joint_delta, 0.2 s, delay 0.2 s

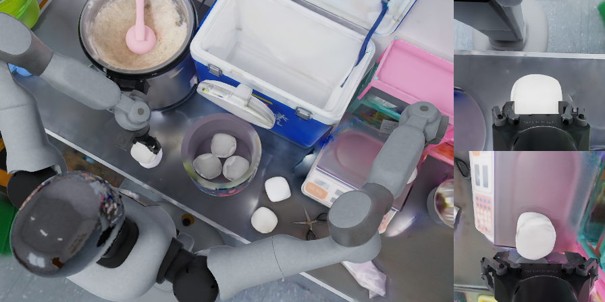R joints -131 -50 60 49 20 10 -70, 585 -601 222, 4 -32 -95, 99 11 0, 100. L joints 123 52 -61 -131 -1 -9 48, 250 168 102, -11 0 -99, -4 100 0, 72. Camera 76 -245 1397, 23 12 -97, 48 -88 0

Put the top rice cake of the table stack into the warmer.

R500500500500500500500501 L335458463475361407595494
